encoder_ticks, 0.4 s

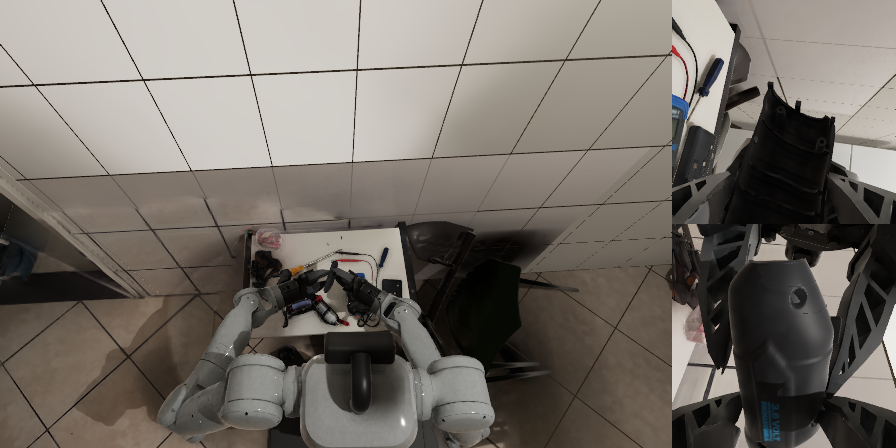R joints -102 -75 70 -100 -88 -32 -11, 392 49 173, 57 82 -1, -3 3 100, 43. L joints 100 -45 -72 -103 -122 40 -3, 371 71 170, 45 -88 -17, 15 -11 98, 49. Camera -97 35 1384, 48 1 -88, 1 -100 -1
888,1193,2841,907,1050,1688,1922,43,3190,1532,1227,882,659,2499,2010,49

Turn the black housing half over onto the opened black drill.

889,1192,2841,908,1049,1687,1922,0,3190,1532,1227,882,659,2498,2010,13
